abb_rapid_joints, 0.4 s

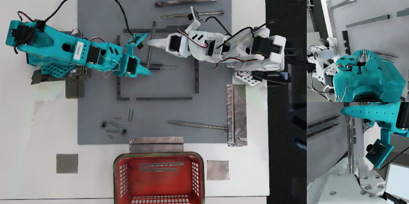R joints 12 -16 79 -39 4, 36 7 65, 14 90 -41, 4 40 91, 8. L joints 17 -40 72 8 4, -39 9 63, -14 -73 -67, 8 66 -74, 5. Camera -117 -19 865, 1 2 -100, 5 -100 -2
T_ROB_R: MoveAbsJ [11.9,-16.0,79.0,-39.1,3.8], vmax, fine, tool0;
T_ROB_R: g_MoveTo 8.3;
T_ROB_L: MoveAbsJ [17.2,-39.5,71.9,8.3,4.0], vmax, fine, tool0;
T_ROB_L: g_MoveTo 4.6;

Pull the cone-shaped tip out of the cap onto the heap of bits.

T_ROB_R: MoveAbsJ [11.6,-14.8,79.5,-40.6,4.4], vmax, fine, tool0;
T_ROB_R: g_MoveTo 0.0;
T_ROB_L: MoveAbsJ [20.9,-38.2,70.9,8.0,6.6], vmax, fine, tool0;
T_ROB_L: g_MoveTo 0.0;
